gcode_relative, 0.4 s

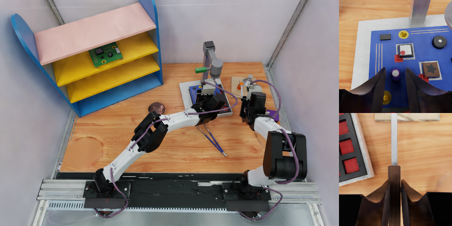R 378 -343 80, 78 -8 -62, -10 -100 0, 16. L 456 -131 90, 95 13 -28, 12 -99 -3, 29. Camera -180 -12 966, 52 4 -85, 2 -100 -4

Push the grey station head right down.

T1 G91 G1 X0.0 Y0.0 Z0.0 A0.0 B0.0 C0.0 S0.0
T2 G91 G1 X-33.2 Y-8.6 Z28.2 A-2.2 B-1.2 C-4.2 S29.8
